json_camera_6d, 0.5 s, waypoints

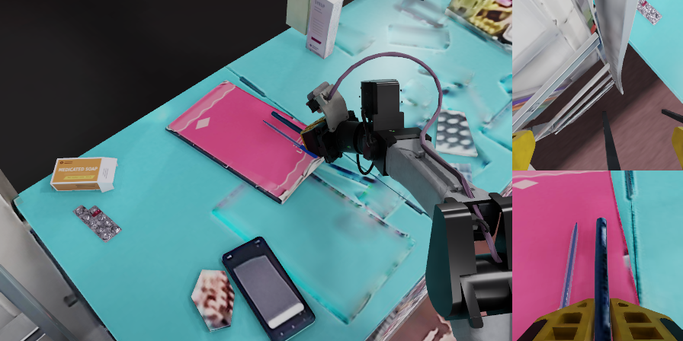R 103 -74 910, -64 -13 76, 67 -58 46, 10. L -397 98 419, -2 21 98, 100 -5 3, 94. Camera 698, 0 -61 -79
{"right": {"position": [0.103, -0.074, 0.910], "rotation": [-0.376, -0.807, -0.456, 0.673, -0.576, 0.464], "gripper": 0.010}, "left": {"position": [-0.397, 0.098, 0.419], "rotation": [-0.058, -0.976, 0.212, 0.998, -0.053, 0.029], "gripper": 0.094}}

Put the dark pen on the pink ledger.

{"right": {"position": [0.106, -0.074, 0.909], "rotation": [-0.376, -0.804, -0.462, 0.660, -0.582, 0.475], "gripper": 0.024}, "left": {"position": [-0.397, 0.098, 0.419], "rotation": [-0.058, -0.976, 0.212, 0.998, -0.053, 0.029], "gripper": 0.094}}
